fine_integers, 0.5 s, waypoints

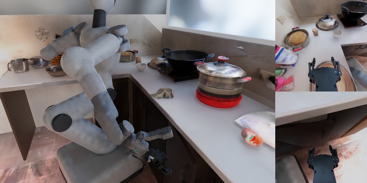R -78 -670 -95, 60 -43 -68, -58 -81 1, 64. L 254 445 191, 76 -26 -60, -34 -94 -2, 70. Camera -516 -1011 501, 57 71 -42, 78 -63 0
-7816,-67031,-9480,25454,-8094,11094,6443,25384,44531,19143,26461,-4823,13365,7040

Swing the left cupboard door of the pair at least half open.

-6601,-68746,-11037,25425,-8135,11213,4854,25384,44531,19143,26461,-4823,13365,7040
